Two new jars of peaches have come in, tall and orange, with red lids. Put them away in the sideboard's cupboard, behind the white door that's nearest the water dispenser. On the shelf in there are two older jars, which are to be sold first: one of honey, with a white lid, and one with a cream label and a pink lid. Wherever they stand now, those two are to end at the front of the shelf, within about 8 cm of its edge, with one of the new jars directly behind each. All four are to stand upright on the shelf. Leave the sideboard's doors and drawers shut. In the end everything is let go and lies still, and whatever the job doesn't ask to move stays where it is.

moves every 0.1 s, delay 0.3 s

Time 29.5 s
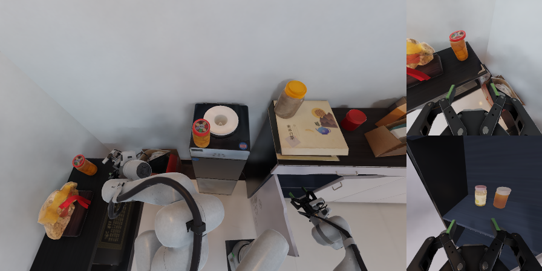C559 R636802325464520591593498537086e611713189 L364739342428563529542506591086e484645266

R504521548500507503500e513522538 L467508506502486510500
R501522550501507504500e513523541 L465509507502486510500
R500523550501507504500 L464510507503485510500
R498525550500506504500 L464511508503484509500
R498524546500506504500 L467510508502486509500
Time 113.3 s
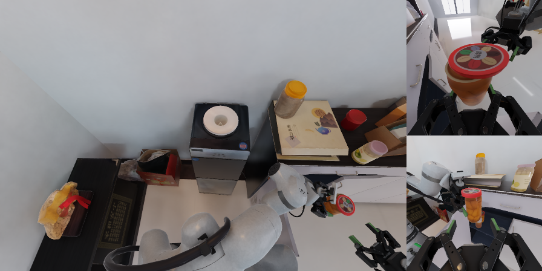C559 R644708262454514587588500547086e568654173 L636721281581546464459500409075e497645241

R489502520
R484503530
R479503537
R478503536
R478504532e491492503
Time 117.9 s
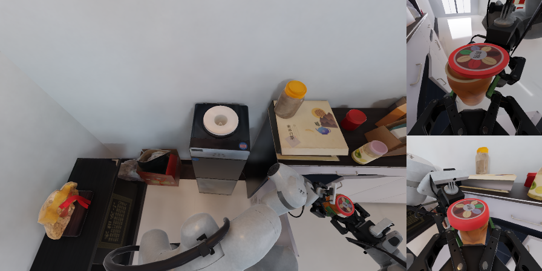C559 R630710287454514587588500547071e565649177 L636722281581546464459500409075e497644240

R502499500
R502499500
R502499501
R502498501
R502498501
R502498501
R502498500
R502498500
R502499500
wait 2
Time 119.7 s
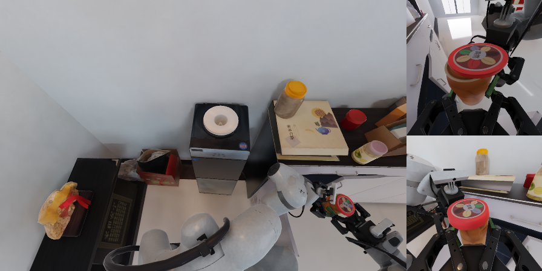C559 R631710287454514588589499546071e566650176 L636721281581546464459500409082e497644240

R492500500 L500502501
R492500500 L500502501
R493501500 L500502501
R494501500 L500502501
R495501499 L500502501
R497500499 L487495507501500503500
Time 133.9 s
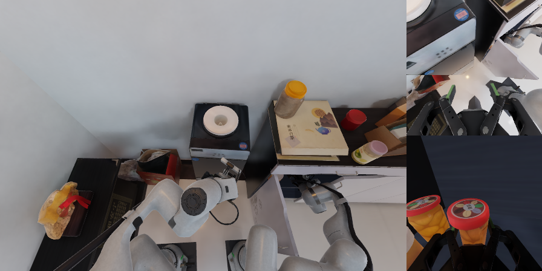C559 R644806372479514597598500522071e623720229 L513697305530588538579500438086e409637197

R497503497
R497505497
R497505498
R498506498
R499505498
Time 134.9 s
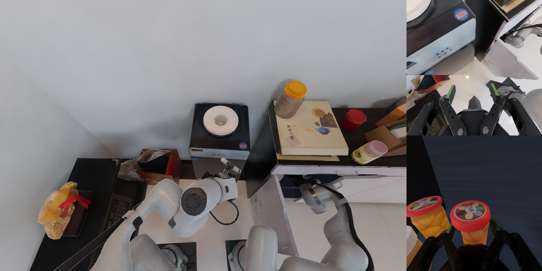C559 R644805371478514597598500522086e623719228 L513697305530588538579500438086e409637197

R509493458
R509491453
R508491451
R504493462
R503493463
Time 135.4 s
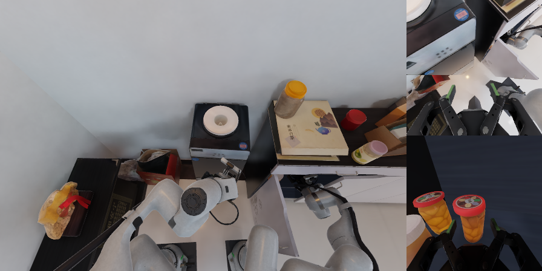C559 R647806363479516596598499521086e623716223 L513697305530588538579500438086e409637197

R503494463502497500500
R504495459502497500500
R503495467
R504494464
R504494462
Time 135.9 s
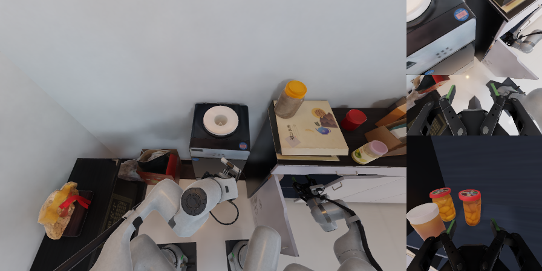C559 R650805347480515597598500520086e622711213 L513697305530588538579500438086e409637197

R506494458e490494471
R504494465e491497475
R505493463
R505493462
R506493458
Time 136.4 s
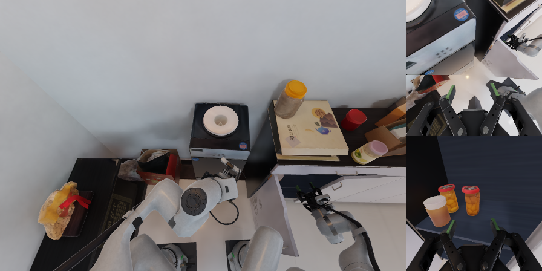C559 R653805332480515597598499520086e619707205 L513697305530588538579500438086e409637197

R505494466
R509481460499498501500
R512470455498498500500e484474471
R513449461496498500500e480458471
R514432469495499500500
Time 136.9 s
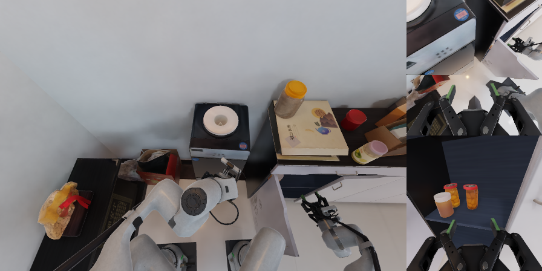C559 R657804317481514597598500519086e616704196 L513697305530588538579500438086e409637197

R511420483494500499500
R507417494492499499500
R505418501491499499500
R507419504490501499500e473435501
R509420504491502499500e471439502
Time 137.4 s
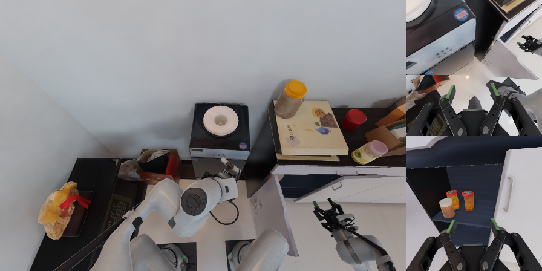C559 R664785305483518597598500517086e609689188 L513697305530588538579500438086e409637197

R511419503492503499500
R513419500493503499500
R515419500493504499500
R515418500493504499500
R515416501493503499500e464454514
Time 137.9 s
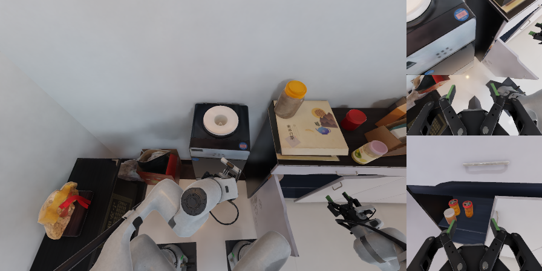C559 R667755307484529594599500517086e600666189 L513697305530588538579500438086e409637197

R514414501493503499500e464458515
R515413501493503499500
R516412500494502499500
R518410499494502499500
R516431499496501499500
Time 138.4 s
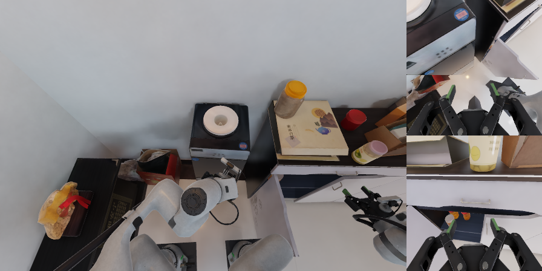C559 R672727308489539591599500512086e588648195 L513697305530588538579500438086e409637197

R517429500496501499500e484485513
R518424500496501498500e486488511
R515435500
R513450497
R509468495
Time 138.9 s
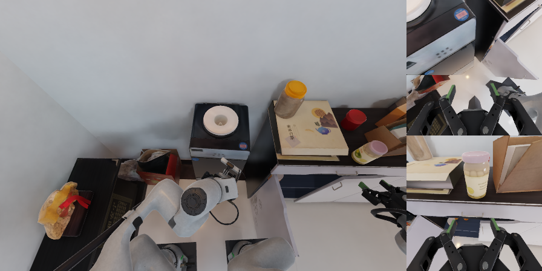C559 R676704308492547588600501508086e578637202 L513697305530588538579500438086e409637197

R506478495
R505479495
R505479495
R505480496
R504484499
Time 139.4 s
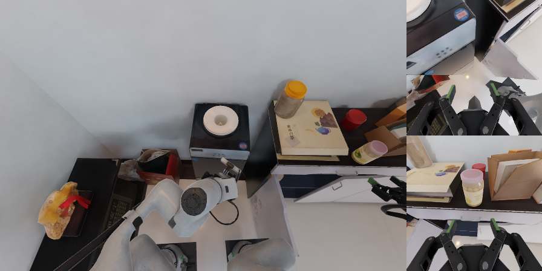C559 R678695309494549587600500507086e575635204 L513697305530588538579500438086e409637197

R502490501
R500496502
R499499502
R498500502
R499500502
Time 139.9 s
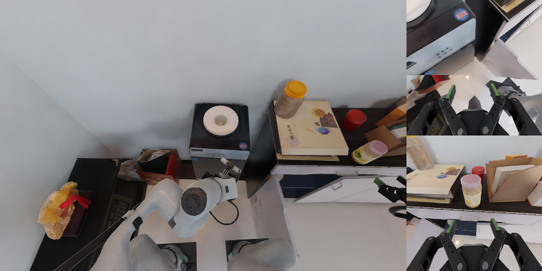C559 R680690307494550587600499508086e575635204 L513697305530588538579500438086e409637197

R499500502
hold
R499501502
R499501502
R499502502
R499502502
R500502502
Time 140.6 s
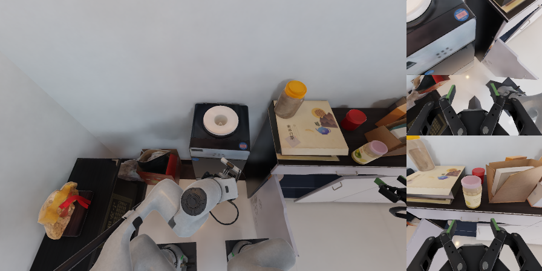C559 R679689307493548587600499508086e575636203 L513697305530588538579500438086e409637197

R501502501
hold
R502501499
R502501499
R502501499
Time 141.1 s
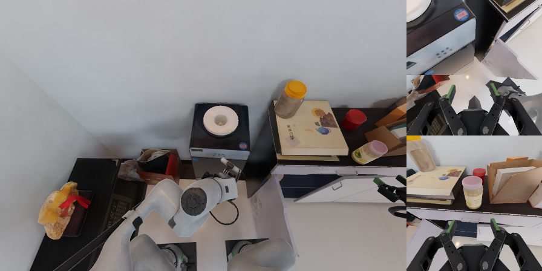C559 R679690308492548587600500509086e576636203 L513697305530588538579500438086e409637197

R501501499
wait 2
R499504511
R498506523
R497508535
R496508541
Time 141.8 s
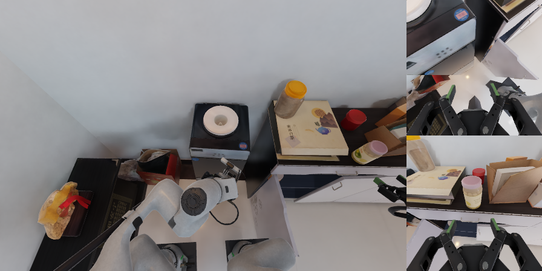C559 R679690308493548587600499508086e576636203 L513697305530588538579500438086e409637197

R496506540
R498504536
R499501531
R501499528
R502496519
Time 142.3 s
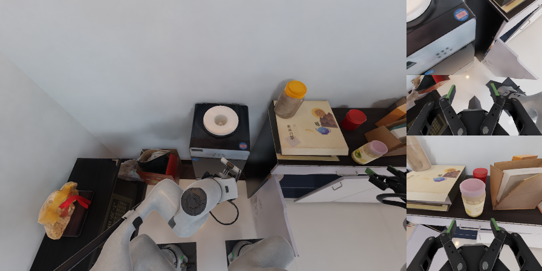C559 R677693320493550587600499509086e579636207 L513697305530588538579500438086e409637197

R503494518
R504492516502501501500e508504504
R505490517503501501500e509504504
R505490513503501501500
R506490512
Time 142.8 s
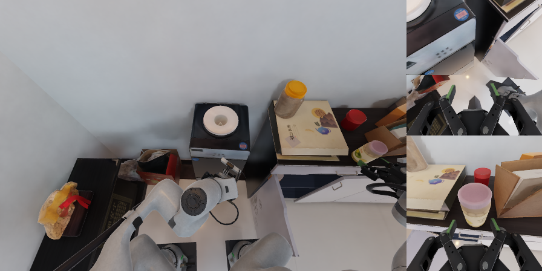C559 R676695329493551586600499509086e582637210 L513697305530588538579500438086e409637197

R506491510
R506491510
R506491511
R506491512
R506491511
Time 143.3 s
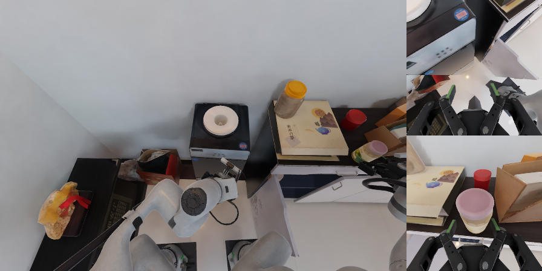C559 R675695334493551586600500508086e584637212 L513697305530588538579500438086e409637197

R506491508
R506490505
R506490503
R506490502
R506490502
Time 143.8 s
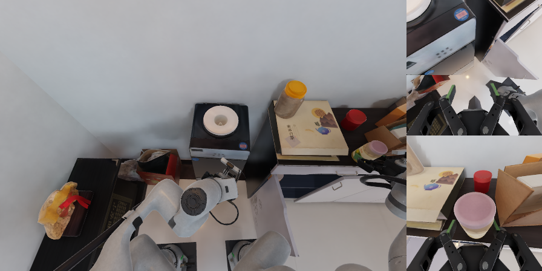C559 R675695337493551586600500508086e585637213 L513697305530588538579500438086e409637197

R506490502
R505491502
R503494502
R500497501
R499499501
R498499500
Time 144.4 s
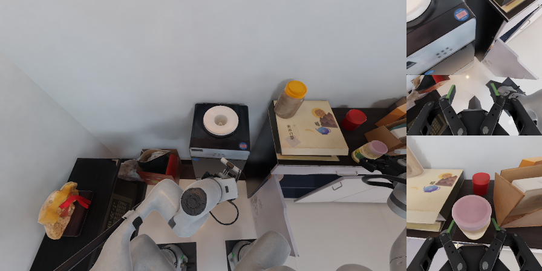C559 R677693337494549587600499507086e586638213 L513697305530588538579500438086e409637197

hold
hold
hold
hold
hold
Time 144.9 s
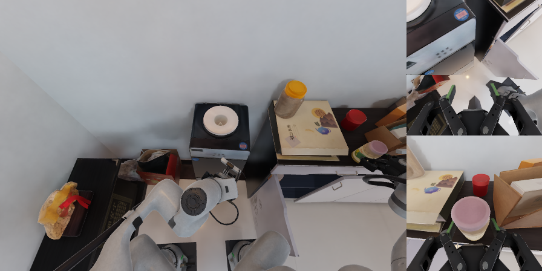C559 R677693338493548587600500508086e586638213 L513697305530588538579500438086e409637197

R499500500499500500460
R499500500499500500460
R500500499499500500460
R500501499499501500460
R500501499499501500460
R500501499499501500460
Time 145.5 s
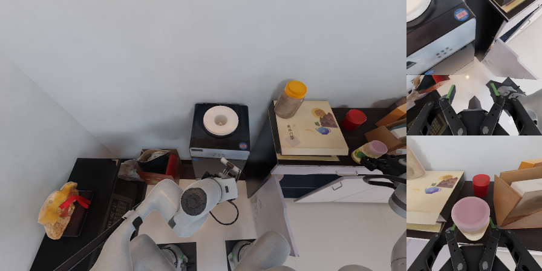C559 R677693338492548587600500508071e586638213 L513697305530588538579500438086e409637197

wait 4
R500488497
R500476495
R501472483
R503468471
R505468460
R506470454502500498490e482498474
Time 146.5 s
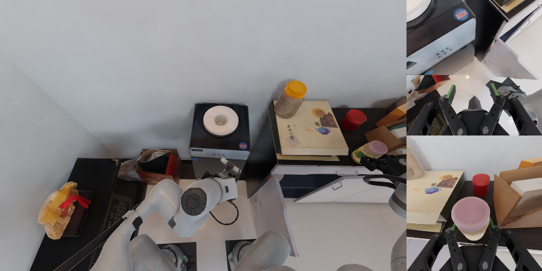C559 R676693337492549587600501508072e585638213 L513697305530588538579500438086e409637197

R505474459503500498490e486501474
R504479459503499498490
R502483459503498497490
R501483464504497496490
R498491465504497496490
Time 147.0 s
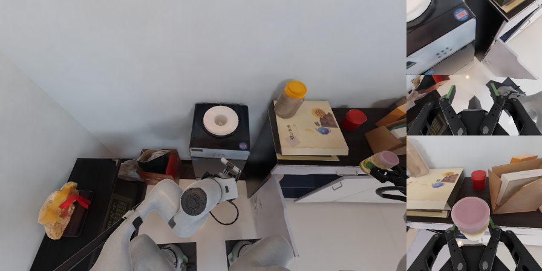C559 R678690322493551586600503506072e579635209 L513697305530588538579500438086e409637197

R496498466505496496490
R494500472505496496490
R491507480506495496490
R488512487506495496490e504520463
R487516492507494496490e507522462
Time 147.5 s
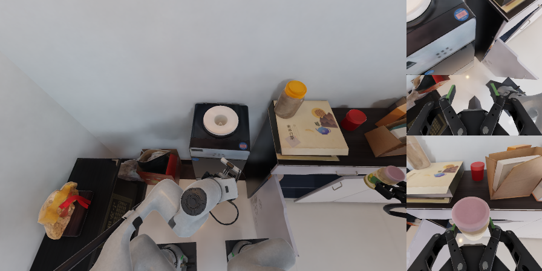C559 R678694307494553585600504505072e575635204 L513697305530588538579500438086e409637197

R488519496508495496490
R489520498510495496490
R490521500510495496490
R493510502510496496490
R494510505509496496490
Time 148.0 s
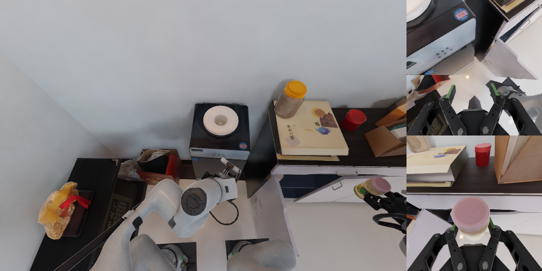C559 R673709301491555583600504508072e574636201 L513697305530588538579500438086e409637197

R494512507509496496490
R493518508509495496490e518533464
R495512509509495496490e518532465
R495514510510495497490
R495515510510496497490
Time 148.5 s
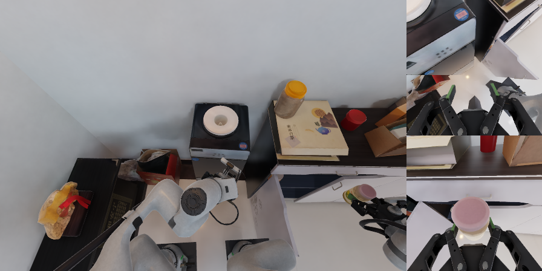C559 R668723297490555583599504509072e576639196 L513697305530588538579500438086e409637197

R494521509510496496490
R495514510509496496490
R494516511509496496490
R493518512509495496490
R493523512509495496490
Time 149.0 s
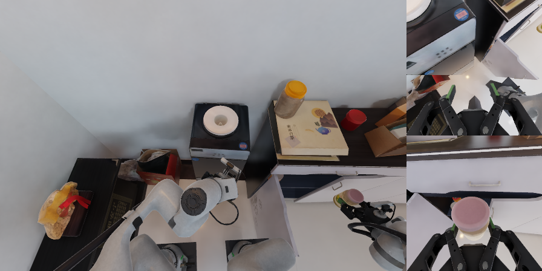C559 R664737296488555583599504511072e580644192 L513697305530588538579500438086e409637197

R494516512509496496490e517538471
R494519513509496497490e518540471
R493520513509496497490
R492525513509495496490
R494518514508496496490
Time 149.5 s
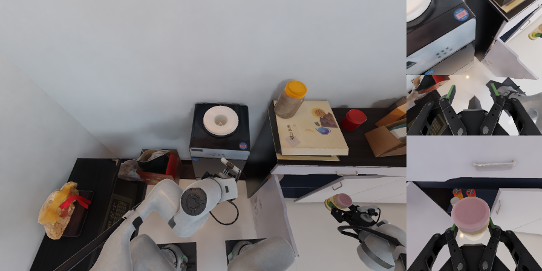C559 R660751294487555583599504513072e584650189 L513697305530588538579500438086e409637197

R492520515508496496490
R491522515508495496490
R489527514507495496490
R491520515507495496490
R491521515507496496490e513543479
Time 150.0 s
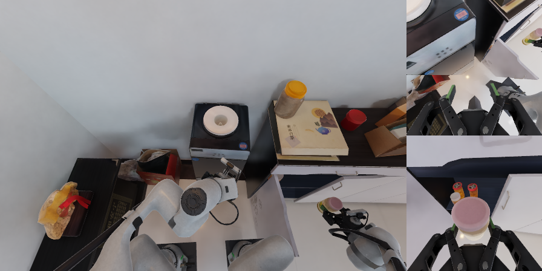C559 R656765293486553583599504514072e589657185 L513697305530588538579500438086e409637197

R490523516507495496490e512545479
R489527515508495496490
R491519516508496497490
R491521521508496497490
R492522526508496496490
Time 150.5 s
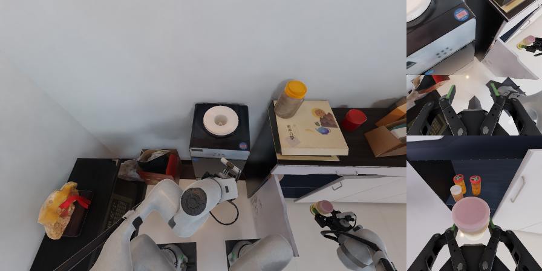C559 R652779291484554582598504517072e594666182 L513697305530588538579500438086e409637197

R491526529507496496490
R494519528507496496490
R493515538507496496490
R492510547507496496490
R491508553507496496490
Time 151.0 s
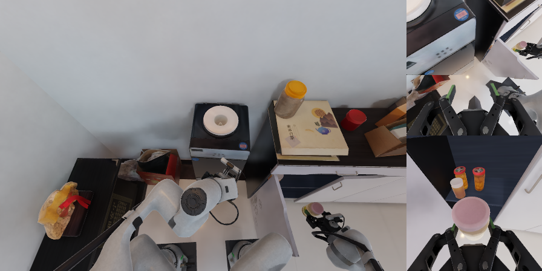C559 R647793292482553583598505518072e599676181 L513697305530588538579500438086e409637197

R492503548507496496490
R492499547507496496490
R494495543507496496490
R496491539507497496490
R496489537507497496490e505526499
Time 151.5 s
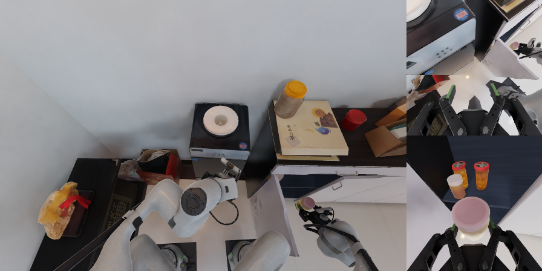C559 R644802302481553583598505519072e606685184 L513697305530588538579500438086e409637197

R497488534507497496490
R497487532507498496490
R497486530507499497490
R497485530506499498490
R497484530506498498490
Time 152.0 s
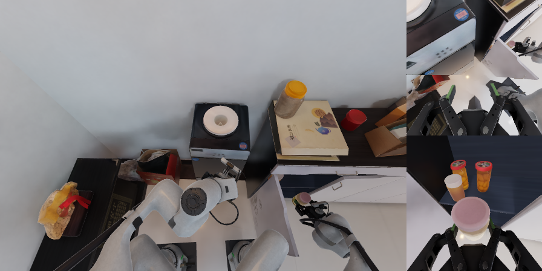C559 R642806309481553583598504520072e609690188 L513697305530588538579500438086e409637197

R497483530506498498490
R497483528506498498490
R498482525506498498490
R498481523507498498490
R499481521507499498490
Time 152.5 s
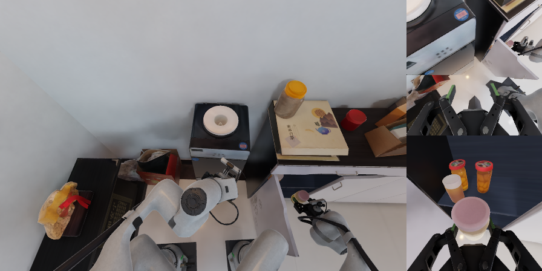C559 R641807312481553583598503520072e611693189 L513697305530588538579500438086e409637197

R498481521507499498490
R498481521507499498490
R498481519506499498490
R500485513505500499490
R500490505503500499490
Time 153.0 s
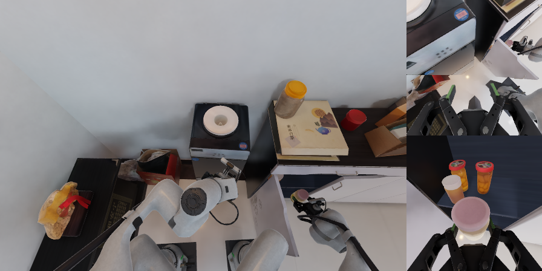C559 R641807315481553583598502521072e611694190 L513697305530588538579500438086e409637197

R500495498
R498499496
R496500497
R494500499
R493500501
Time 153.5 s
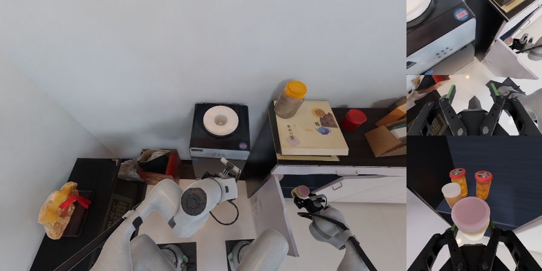C559 R642802319482549585598500521072e611696189 L513697305530588538579500438086e409637197

R494500501
R496501500
hold
hold
hold
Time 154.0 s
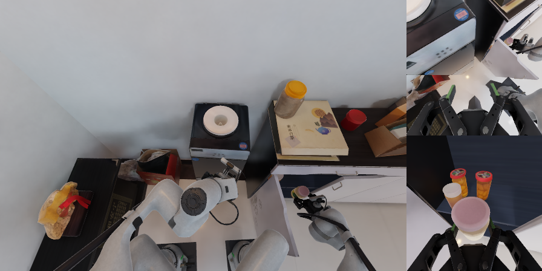C559 R641802319481548586598500521072e611697188 L513697305530588538579500438086e409637197

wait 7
R502504513
R504507528
R505509537
R507511547
R509512554
R510512551502504503490
R511511546503505504490
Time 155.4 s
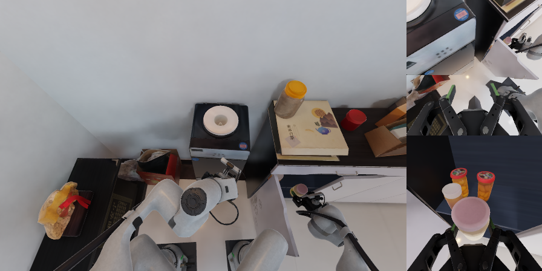C559 R640803323480550584597498524072e613697192 L513697305530588538579500438086e409637197

R512510540503506504490
R512509532503506504490
R512509527503506503490
R510508523503506503490
R509509520503505503490
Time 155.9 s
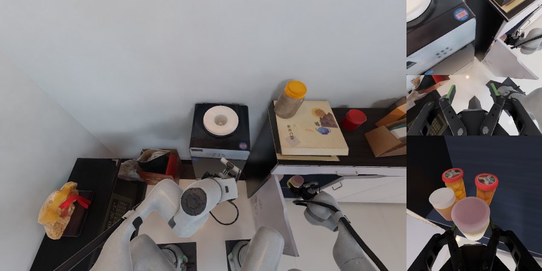C559 R641807338478552583596498527072e619701204 L513697305530588538579500438086e409637197

R508509517503505504490
R507510515502505503490
R506512513502505503490
R505513512502504503490
R504513511502504503490
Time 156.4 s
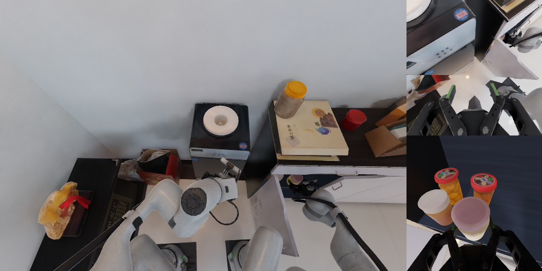C559 R642809343479551583597498526072e621705208 L513697305530588538579500438086e409637197

R504514510502504503490
R504511510502504502490
R504508509502503502490
R504505509502503501490
R504504508502503501490
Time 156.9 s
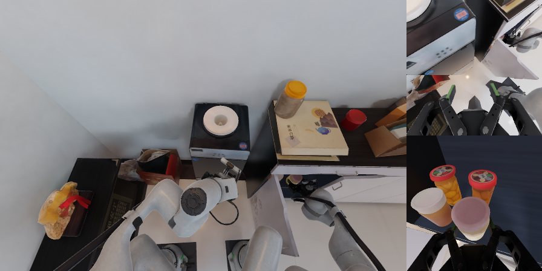C559 R642812344479551584597499525072e621708210 L513697305530588538579500438086e409637197

R503503508502503501490
R503503508502503501490
R503503508502503501490
R502502507502502501490
R502502504
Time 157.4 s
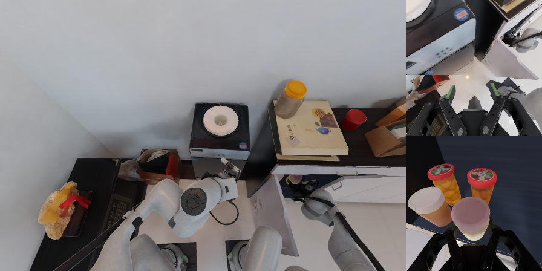C559 R643814344479551584597500524072e621709210 L513697305530588538579500438086e409637197

R501502501
hold
R500501498
R499501497
R499501497
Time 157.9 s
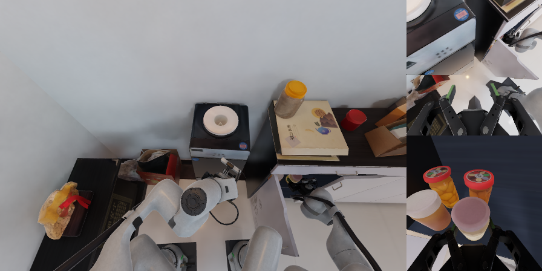C559 R643814347481548585598500522072e621712211 L513697305530588538579500438086e409637197

R499501497
R499501497
R499501497
R499501497
R499501497
R499501497499500500515
R499501498499500500515
R499501498499500500515
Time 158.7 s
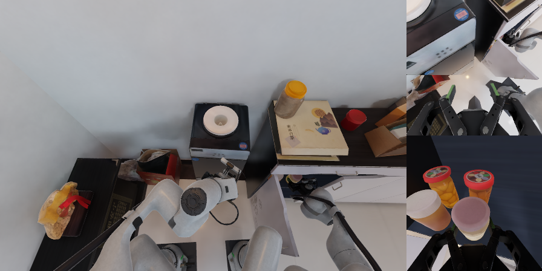C559 R644814347481548585598500522072e621712211 L513697305530588538579500438086e409637197

R499502497499500500512
R498505495
R498507494
R498506494
R498505495
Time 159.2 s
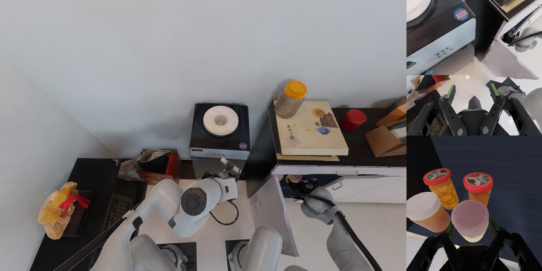C559 R644812348481548586598500522086e621712211 L513697305530588538579500438086e409637197

R498503497
R499501498
hold
R502497487
R505496475
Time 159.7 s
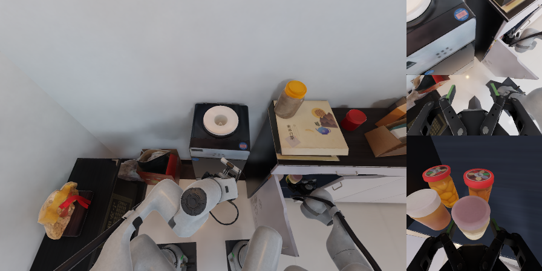C559 R644814346481548585598500522086e621712210 L513697305530588538579500438086e409637197

R507494463
R507493457
R504488453
R501485452
R498486461502498501500
